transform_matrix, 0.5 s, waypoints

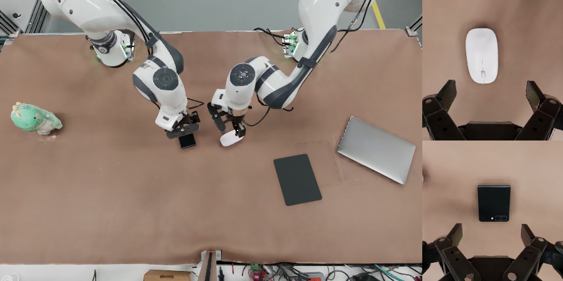R 476 -109 109, 0 0 -100, 30 -95 0, 84. L 464 106 111, 0 0 -100, -90 -43 0, 85. Camera 826 27 938, -33 -2 -94, 0 100 -2
right matrix: 0.955 0.298 -0.001 0.476 0.298 -0.955 0.001 -0.109 -0.001 -0.001 -1.000 0.109; gripper: 0.084
left matrix: 0.431 -0.902 -0.001 0.464 -0.902 -0.431 0.004 0.106 -0.004 -0.001 -1.000 0.111; gripper: 0.085

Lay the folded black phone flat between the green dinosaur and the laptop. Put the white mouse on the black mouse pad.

right matrix: 0.954 0.299 -0.003 0.492 0.299 -0.954 0.002 -0.105 -0.003 -0.003 -1.000 0.028
left matrix: 0.432 -0.902 0.000 0.487 -0.902 -0.432 0.004 0.106 -0.003 -0.001 -1.000 0.032
